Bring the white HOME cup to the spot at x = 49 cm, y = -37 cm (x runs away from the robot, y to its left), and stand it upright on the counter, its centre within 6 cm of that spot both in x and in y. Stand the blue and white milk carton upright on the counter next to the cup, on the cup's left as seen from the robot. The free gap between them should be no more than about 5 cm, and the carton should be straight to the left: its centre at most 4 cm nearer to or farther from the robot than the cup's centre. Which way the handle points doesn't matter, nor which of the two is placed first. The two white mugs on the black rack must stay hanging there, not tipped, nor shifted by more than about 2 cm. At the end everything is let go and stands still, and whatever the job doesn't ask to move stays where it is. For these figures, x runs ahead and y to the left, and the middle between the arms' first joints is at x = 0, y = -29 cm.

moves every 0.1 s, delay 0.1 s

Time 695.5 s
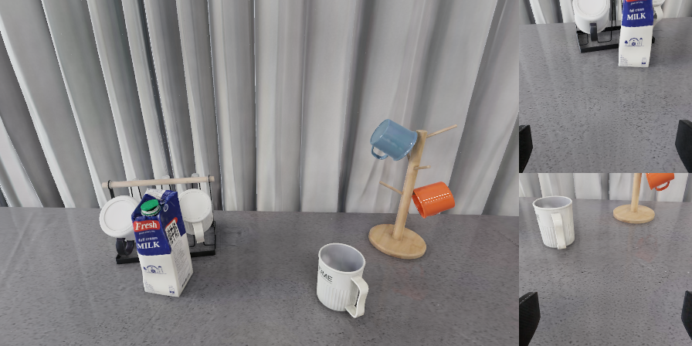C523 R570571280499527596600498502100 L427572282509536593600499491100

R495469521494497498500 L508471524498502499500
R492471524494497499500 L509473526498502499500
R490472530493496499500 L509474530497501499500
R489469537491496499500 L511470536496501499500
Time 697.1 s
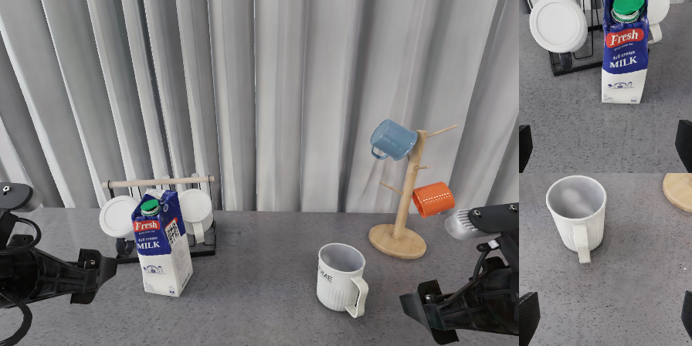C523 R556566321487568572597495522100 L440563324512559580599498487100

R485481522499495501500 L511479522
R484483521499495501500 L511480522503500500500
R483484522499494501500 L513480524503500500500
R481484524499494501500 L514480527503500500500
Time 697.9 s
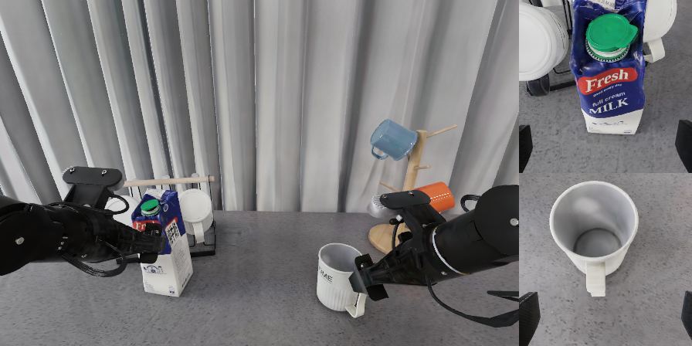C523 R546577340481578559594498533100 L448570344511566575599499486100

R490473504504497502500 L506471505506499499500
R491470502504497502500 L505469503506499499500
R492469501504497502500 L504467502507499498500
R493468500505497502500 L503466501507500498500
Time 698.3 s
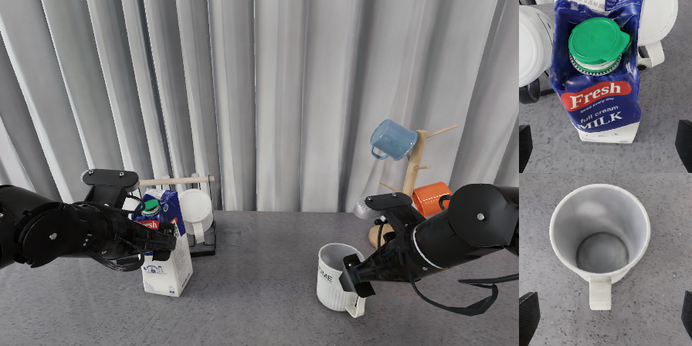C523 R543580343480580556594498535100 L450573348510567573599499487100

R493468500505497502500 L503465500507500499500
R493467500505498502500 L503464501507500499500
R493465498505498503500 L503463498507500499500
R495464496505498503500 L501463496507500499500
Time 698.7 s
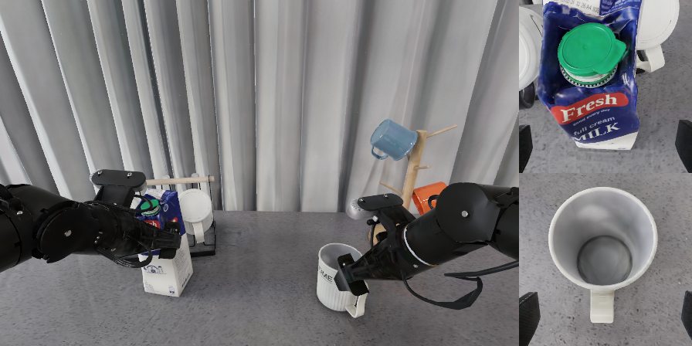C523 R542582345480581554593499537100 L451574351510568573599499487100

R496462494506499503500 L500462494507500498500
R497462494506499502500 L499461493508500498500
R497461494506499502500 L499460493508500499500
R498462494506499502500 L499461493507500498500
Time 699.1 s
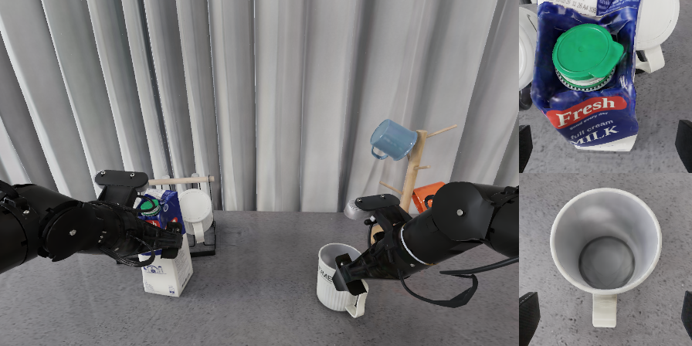C523 R541582346479582554593499538100 L451574351510568573599499487100

R498466494506499502500 L499464493507500498500
R499474495505500502500 L500472494505500499500
R499486497503500501500 L500485496503500500500
R499495499 L500495499
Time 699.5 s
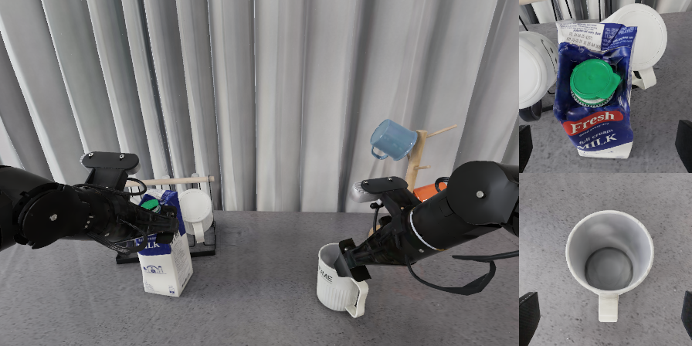C523 R541573344477579558592498538100 L451565350511563577599498487100

L500501500
hold
hold
R496511511 L501506509500503500500
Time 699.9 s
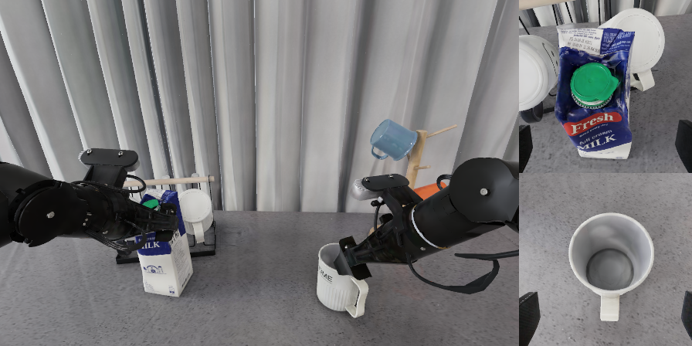C523 R541572344477578558592498538100 L451564350511563577599499487100

R492521521 L501511517500506500500
R490525525 L502512520500508500500
R490530528 L500516524500506499500
R490530529 L500517526501503499500
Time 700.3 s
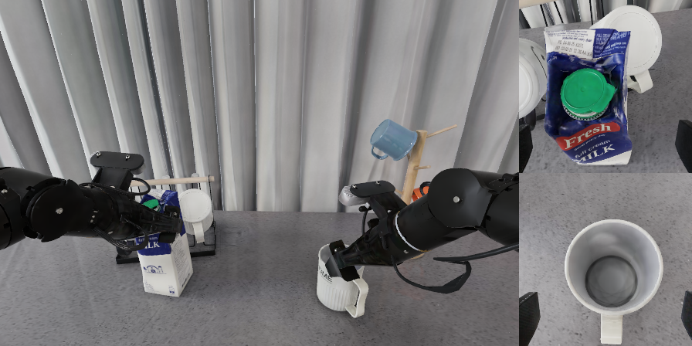C523 R538578349477579557592499539100 L452567353515564576598500481100

R491525526 L501515525
R493519521 L500511521
R495513516 L500508518
R497505511502501501471 L499502512502500498460
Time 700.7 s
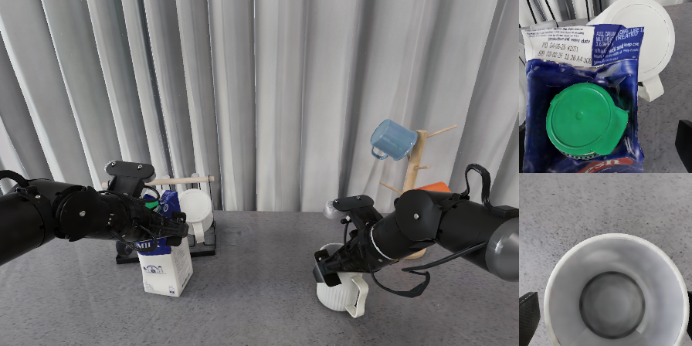C523 R535588356477580556592499539100 L453574360516564575598500479100

R499499506502501501471 L499498507502500498460
R500496503502501501484 L499496504502500498473
R500496503502501501491 L499495503502500498492
R500496503502501501491 L500495503502500498494
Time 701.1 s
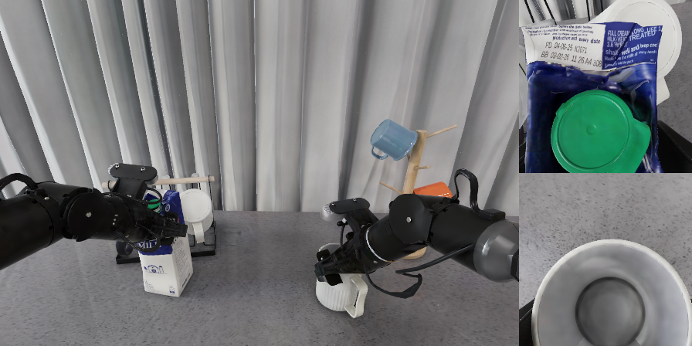C523 R535590357477580556592499539080 L452575362517565575598500478065

R500496503502501501491 L499494503502500498494
R500496502 L500495502502500498494
R501490500 L500489501501500499504
R501484499 L500484499
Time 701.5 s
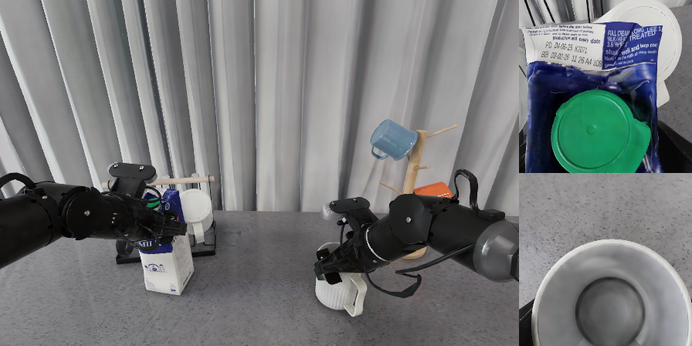C523 R535589358477579557592499538080 L452574362518564575598499478065

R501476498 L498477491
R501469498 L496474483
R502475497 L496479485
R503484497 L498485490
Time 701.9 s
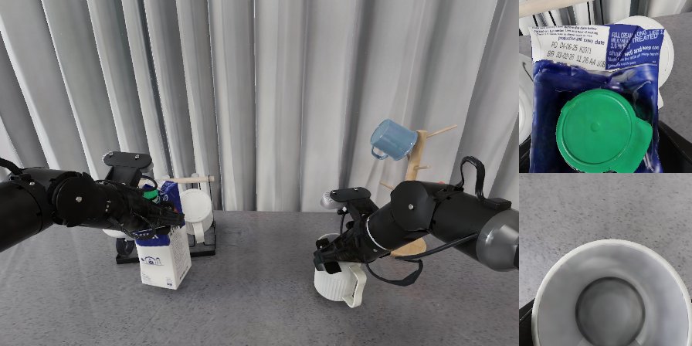C523 R534584359476578558592500538080 L452568361518563576598498479062

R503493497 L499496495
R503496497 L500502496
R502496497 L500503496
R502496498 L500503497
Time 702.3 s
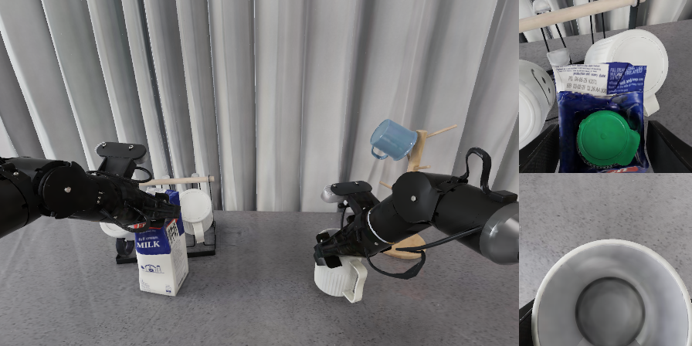C523 R534582358476578557592500538080 L452565360518562576598499479059

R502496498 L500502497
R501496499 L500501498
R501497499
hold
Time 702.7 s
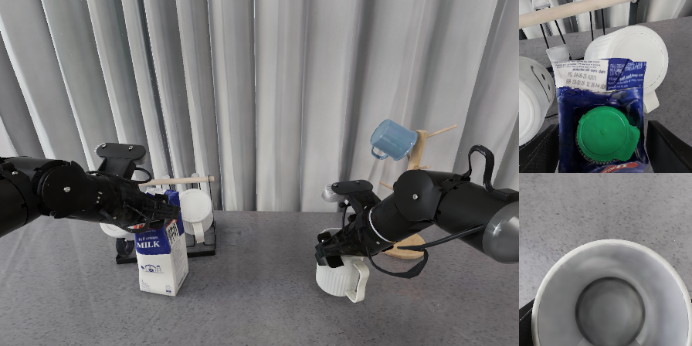C523 R535581358477579557592499538080 L451565359518563576598498479059

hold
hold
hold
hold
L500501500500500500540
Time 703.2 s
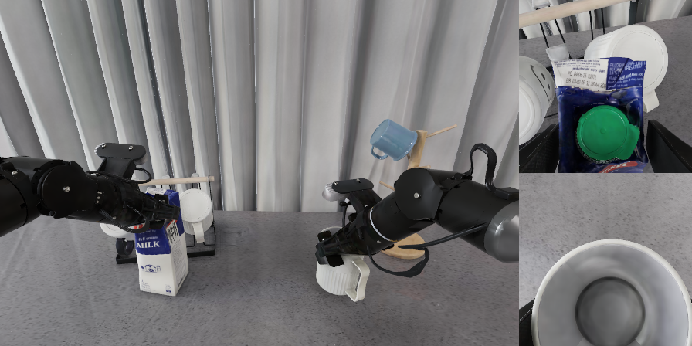C523 R535580358477578558592499538080 L451565359518563575598498479059

L500500500500500500540
L500500500500500500527
L500500500500500500508
L500500500
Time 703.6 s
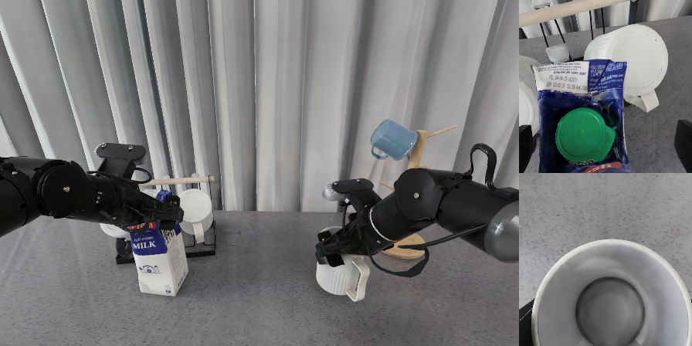C523 R535580358477578558592499538080 L451565359518563575598498479099

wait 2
L498513505
L496524510
L496522510
L496521510
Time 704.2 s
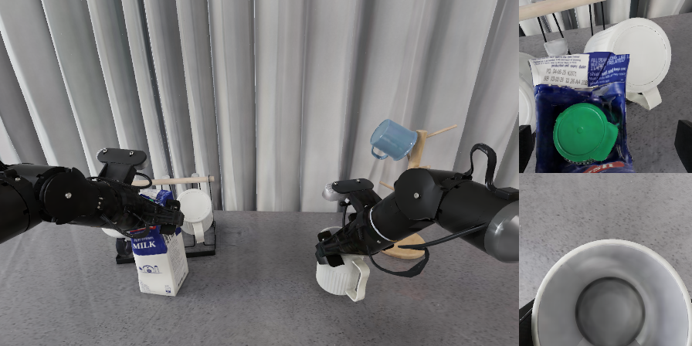C523 R535580358477578558592499538080 L451569360518563575598498478099

L497518509
L498512507
L499508505
L499505504501499500460
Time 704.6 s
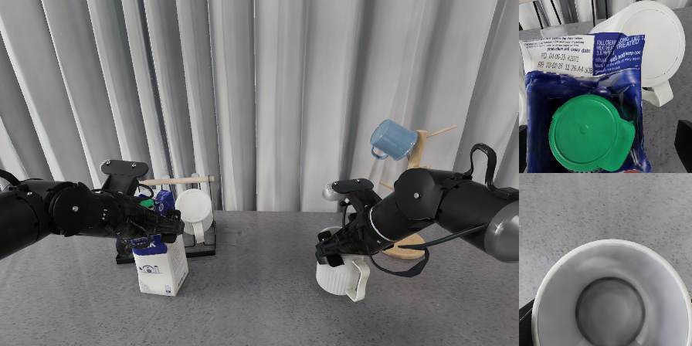C523 R535580358477578558592499538080 L450573361518564575598498478099

L499503504501499499460
L499503503501499500473
L499503503500499500492
L499503503500499500494
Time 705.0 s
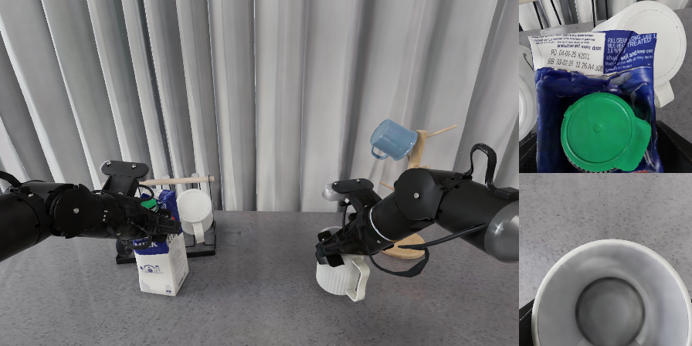C523 R535580358477578558592499538080 L450573362518563576598498478064

L500503502500499500495
L500503502500500500495
L500495501500500500505
L500488500
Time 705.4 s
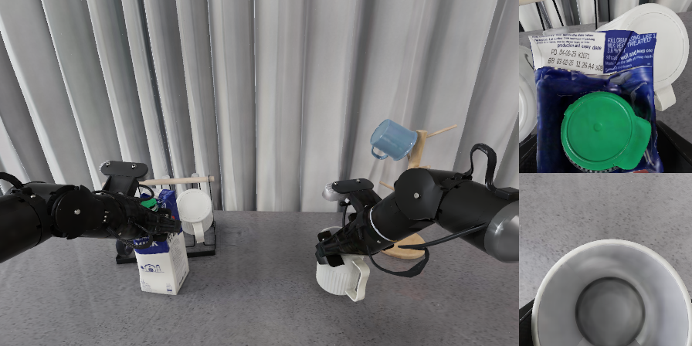C523 R535580358477578558592499538080 L450573362518562576598497479064

L499478492
L497469485
L497472486
L498476491
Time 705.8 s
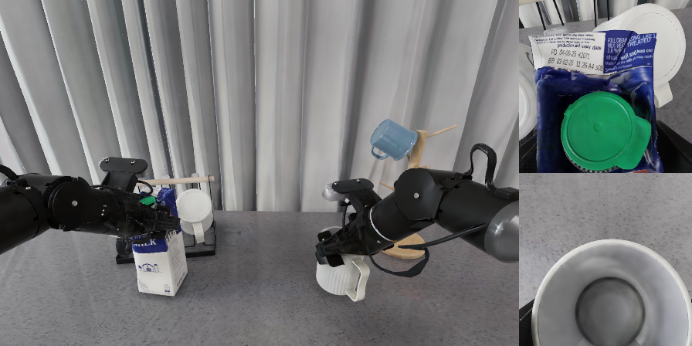C523 R535580358477578558592499538080 L450571361518565574598497479064

L499483495
L499487497
L499488497
L499488497
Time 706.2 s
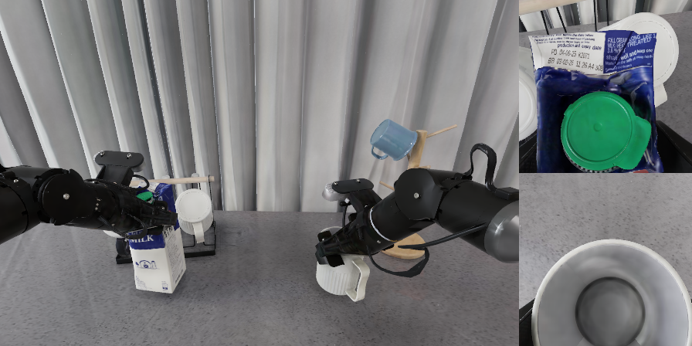C523 R535580358477578558592499538080 L450569360518564575598497479064

L499489498
L499492499
L499496500
hold
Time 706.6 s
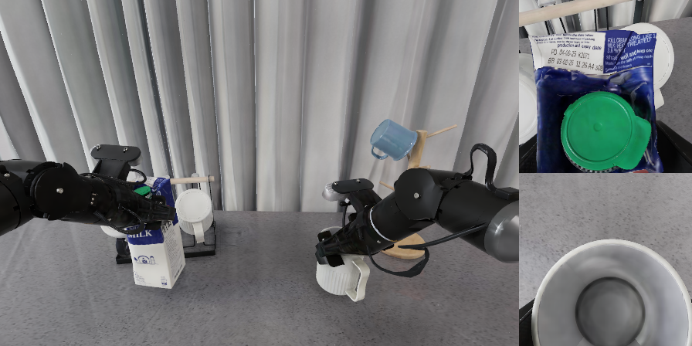C523 R535580358477578558592499538080 L450566359518563576598497479064

hold
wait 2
R490500497500497500505 L514501494500503500500
R481500493500494500500 L528501488500506500500
R476500491500493500500 L534501486500507500500
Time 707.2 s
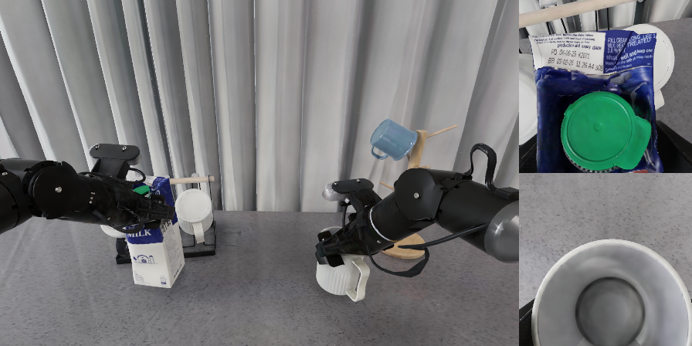C523 R534580358476578557592499539080 L451565358519563576598498478064

R472500489500491500500 L541502484500511500500
R471499489500490500500 L543502483500513500500
R474499490500490501500 L539502484500513500500
R474499489500489501500 L541502483500514499500
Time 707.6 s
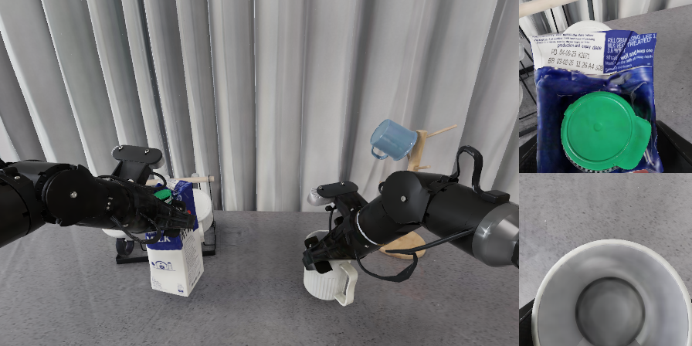C523 R527581355472578555588498547080 L462565354526563573595499468064

R473499489499488501500 L543503482499514499500
R475500489499489501500 L541504483499513499500
R476504490499490501500 L537509484499510499500
R478508492500492501500 L532514486499507498500
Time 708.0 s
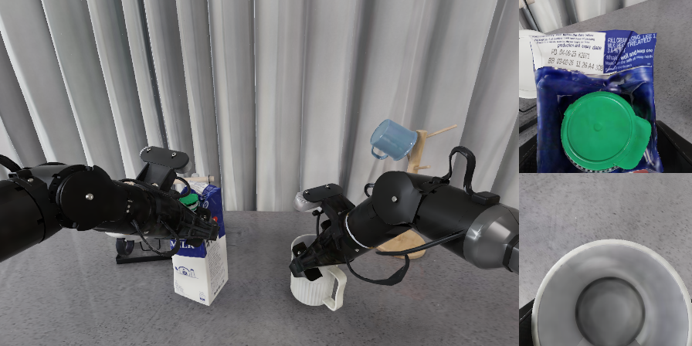C523 R520581352466579552582498557080 L474565349536563569589500454064

R481510494499494501500 L527516489499505498500
R484512495499495501500 L523513491499504498500
R486510496499496501500 L519511493499503498500
R489508497499497502500 L514509495
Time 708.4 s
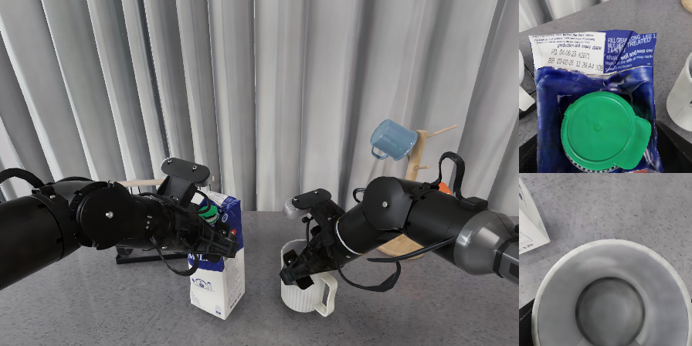C523 R515583350463579550578498562080 L482568345540563567586500448064

R491510498 L510511497
R492512499 L508512498
R492513499 L507514498
R493513499 L506514498
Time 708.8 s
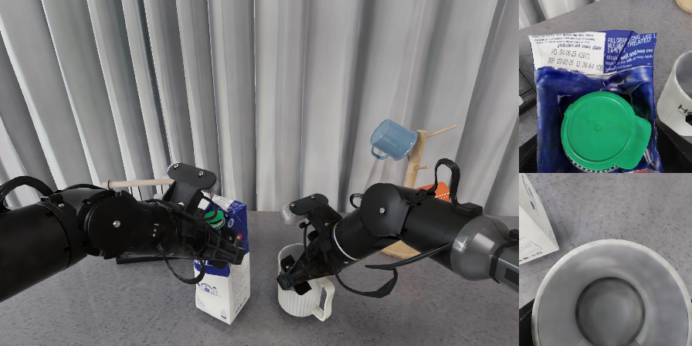C523 R515585349462578549578498563080 L484569344541563566585500448064

R493513499 L506515498
R493511499 L506513498
R493509499 L506510499
R493506499 L506508499
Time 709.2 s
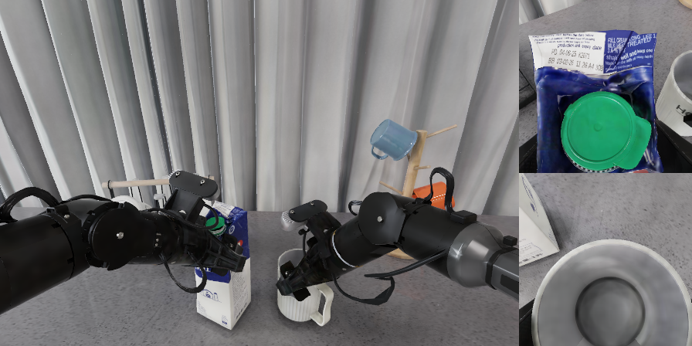C523 R514587349462578549578498563080 L484572344541563566585500448064

R494505498 L506507499
R494504498 L505507499
R494504498 L505508499
R495503499 L505508499
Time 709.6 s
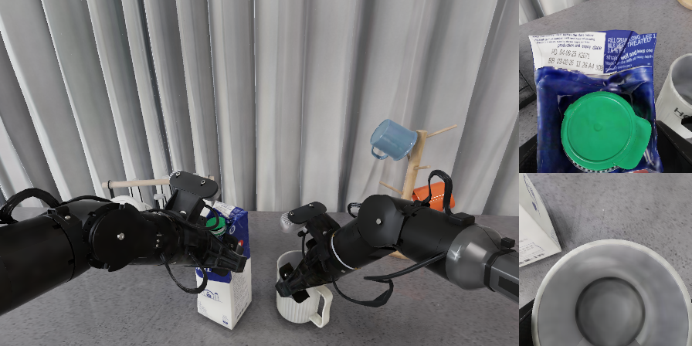C523 R514588349461578549578499563080 L484572344541563567585500448064

R497502500 L504507499
R499501500 L503505499
R499500500 L502503500
hold
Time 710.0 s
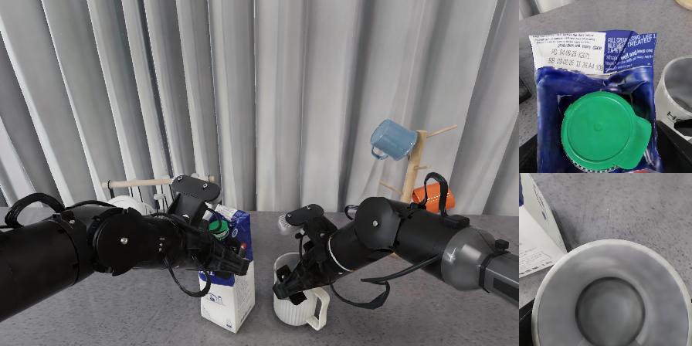C523 R513589349461578548577500563080 L485573344542563566585498448064

hold
R500499500501500500519 L500501500499500500527
R501499500501500500519 L500501500499500500527
R500500500500500500512 L500501500500500500516
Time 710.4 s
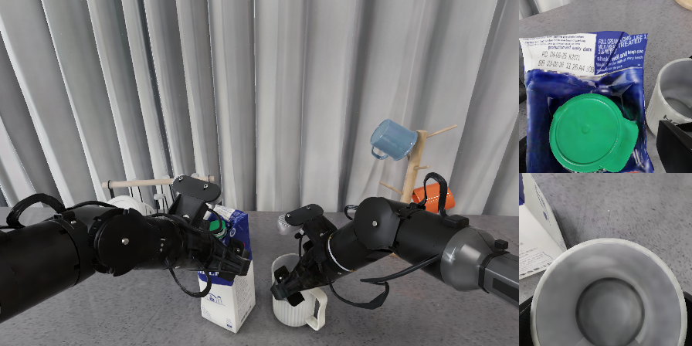C523 R513588349460578549577500563098 L485574344542563566585498448089

hold
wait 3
R509485488 L491487485
R518468478 L482475470
R525453469 L474463456
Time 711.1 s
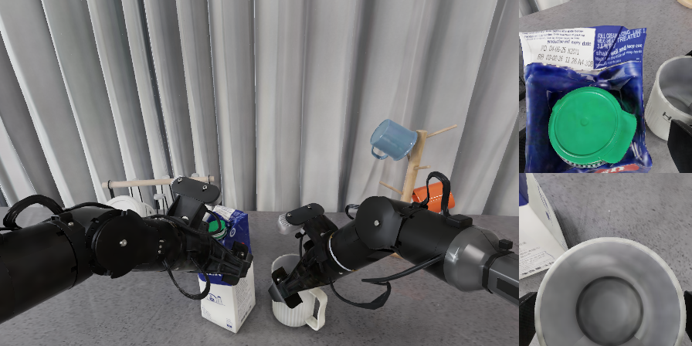C523 R513585346460578548577500564099 L484572340542563566585498448090

R532446467 L471457450
R524465478 L478473466
R514487489 L487491483
R506503498 L493505497497499502500
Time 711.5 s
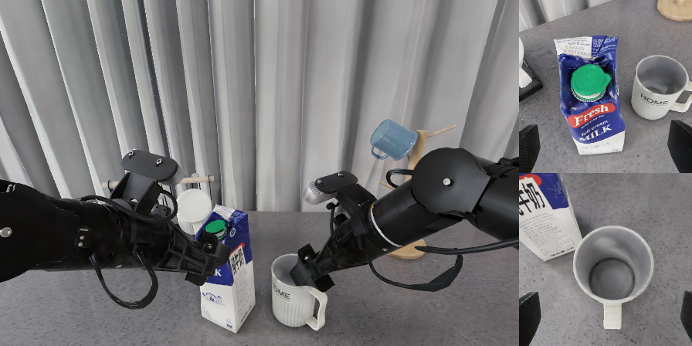C523 R520569338459576550577500564099 L478558328544560567585498447090

R505508501 L496511501497499502500
R505507502 L496509501497499502500
R505507502 L496508502
R504506502 L497507502
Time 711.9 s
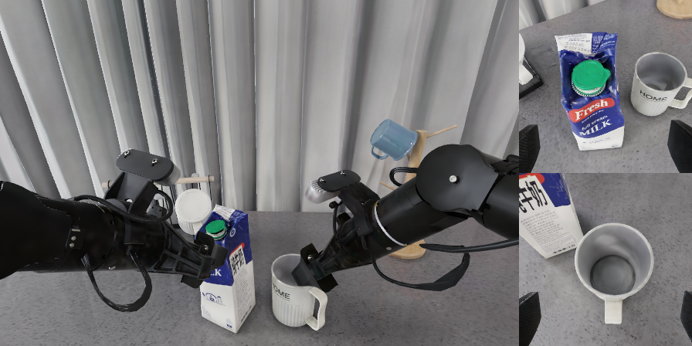C523 R520569338459577549577500564099 L477558327543561566585498447090

R502506501 L498506502
R501505501 L499504502
R500504501 L500502501
hold
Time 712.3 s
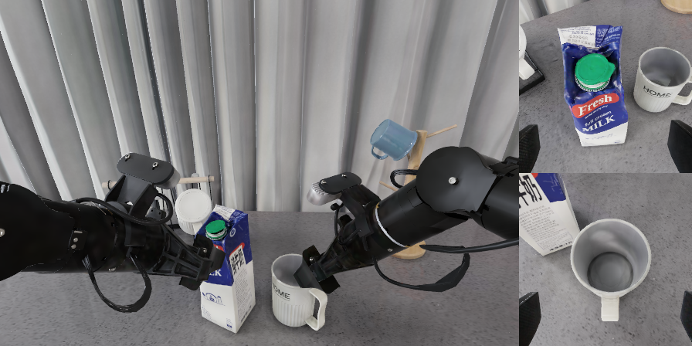C523 R521570338460578548577500564099 L477560328542563566585498448090

hold
hold
hold
hold
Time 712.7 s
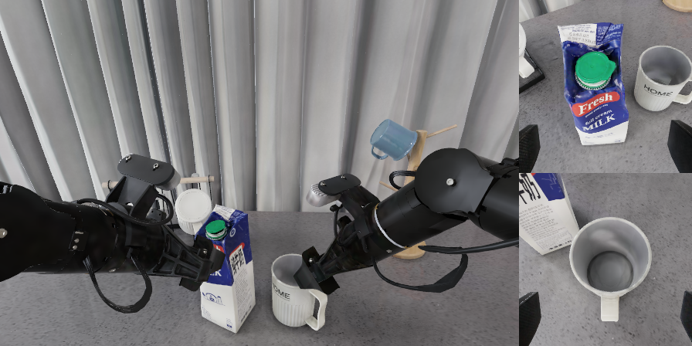C523 R521571338460578548577500564099 L477560328542563565585498448090

hold
hold
hold
hold
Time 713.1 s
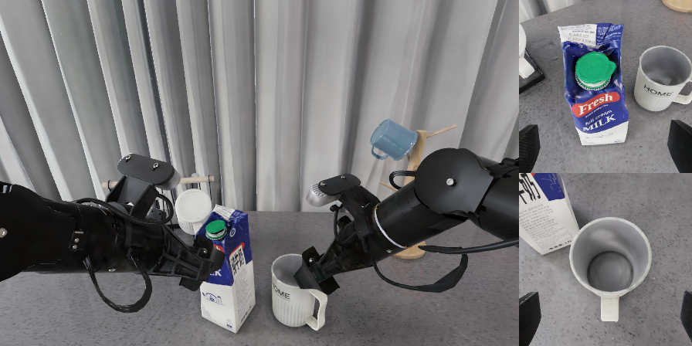C523 R521571338460578548577500564099 L477560328542563566585498448090

hold
hold
hold
hold
